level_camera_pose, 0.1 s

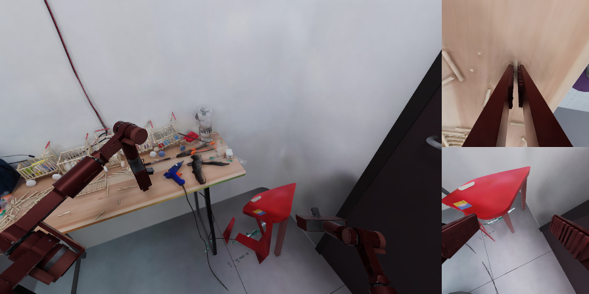R 402 811 503, 1 73 68, 100 0 -2, 92. L -329 634 539, 1 100 1, 58 0 -82, 4. Base. Camera 647, 0 61 79, 100 1 0
R600703376501573568600500498092 L418658385501600501558500418004 B500500500

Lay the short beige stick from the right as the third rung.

L418657385500600501557501418001
